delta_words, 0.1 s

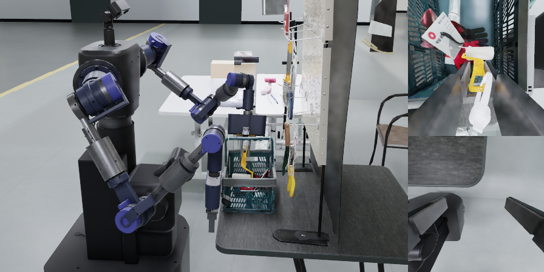R 28 780 1314, -3 100 0, -8 -1 -100, 90. L 174 730 1775, -6 95 -30, -99 -1 17, 20. Camera 871, 0 34 94, 100 0 0

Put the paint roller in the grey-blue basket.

R tipaway 0 L down 4 tipaway 0 close 14
